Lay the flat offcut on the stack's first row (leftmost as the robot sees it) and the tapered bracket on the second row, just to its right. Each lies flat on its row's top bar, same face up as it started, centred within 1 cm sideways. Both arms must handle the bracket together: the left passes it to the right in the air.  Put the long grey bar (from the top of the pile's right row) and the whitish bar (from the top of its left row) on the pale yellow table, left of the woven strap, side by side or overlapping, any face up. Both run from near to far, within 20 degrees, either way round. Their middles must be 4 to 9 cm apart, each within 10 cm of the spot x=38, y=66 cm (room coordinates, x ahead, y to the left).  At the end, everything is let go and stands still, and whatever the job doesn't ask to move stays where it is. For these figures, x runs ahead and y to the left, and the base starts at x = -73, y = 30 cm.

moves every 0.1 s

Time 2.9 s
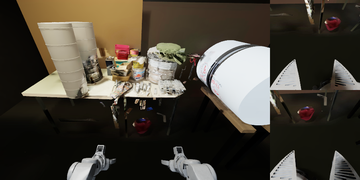C532 R566716347499587549600501500119e554610230 L451714348501586550600499499119e438609229 E500533

R502494506502499500500e502500500 B500500498 E502500
R509476522507497499500e509501498
R518449541514493498500e518502496
R521423555519488497500e527502495
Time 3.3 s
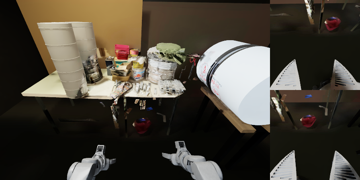C532 R568702359495580560600501508119e559610229 L451714348501586550600499499119e438609229 E500533

R516401558523483495500e534501494
R503383553525478493500e538499493
R487376538524474491500e541496493
R471378520522471489500e541494494
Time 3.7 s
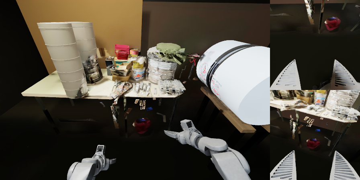C532 R565655377477558578591485538119e573609227 L451714348501586550600499499119e438609229 E500533

R459389502520469487500e539492495
R453407487517470486500e535491496
R455430478512475486500e530491497
R464451476509480488500e523492498
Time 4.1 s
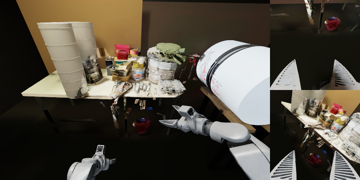C532 R547621372456547576566460563119e585606225 L451714348501586550600499499119e438609229 E500533

R479472483505488493500e514495499
R493490493502495497500e506498499
hold
R502501500
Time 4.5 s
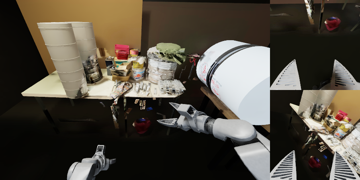C532 R543616369452546574560456567119e588605225 L451714348501586550600499499119e438609229 E500533

R502501500
R503501500
R503501500
R502501500
R502501500
R502501500
R502501500
R502501500
R502501501
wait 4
L505492507502500501500e502500501
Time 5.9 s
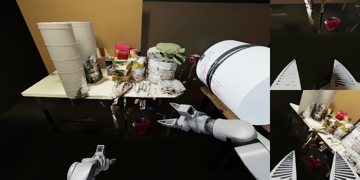C532 R543616369452547574560456567119e588605225 L451714349501586551600499499119e438609230 E500533

L519469525507501502500e507501503
L538438545513501502500e513502505
L550409556518500502500e518503507
L555387557521498500500e522503508
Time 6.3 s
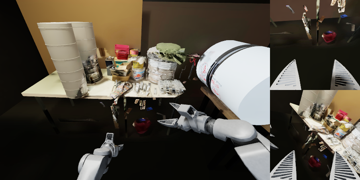C532 R544616369452547574560455567119e588605225 L466686366498575566600503499119e443610231 E500533

L552378547522497498500e523502507
L542383533520496497500e521501506
L530404519516496496500e517500505
L517439510510497497500e511500504
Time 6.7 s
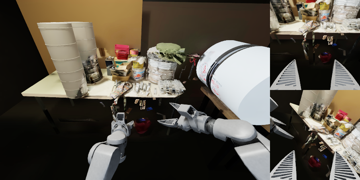C532 R544616369452547574560455567119e588605225 L481644377497556583600500504119e451611233 E500533

L507475504504498498500e505500503
L502494501
hold
hold
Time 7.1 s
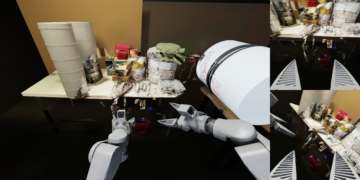C532 R544616369452547574560455567119e589605225 L482640378497554584600498505119e452610234 E500533

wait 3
B505498500
B510497500
B514496499
B518495500
B521494500
B522493500
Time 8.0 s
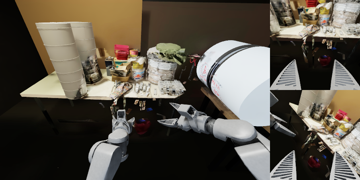C533 R544617371452547574560455566119e588606227 L482640380497554584600498505119e451611236 E500533

B522493500
B522493500
B522493500
B522493500
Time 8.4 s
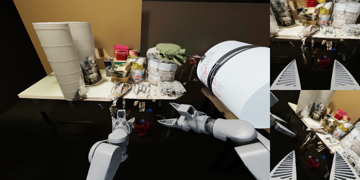C533 R545616367453547575560455566119e588605222 L483640376497554584600498504119e451610232 E500533

B522493500
B522492499
B522492499
B522492500
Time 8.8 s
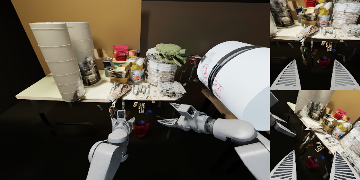C533 R547617368452547574560455567119e591606224 L486641377497554584600498505119e455611232 E500533

B522493500
B522493500
B522493500
B522493500
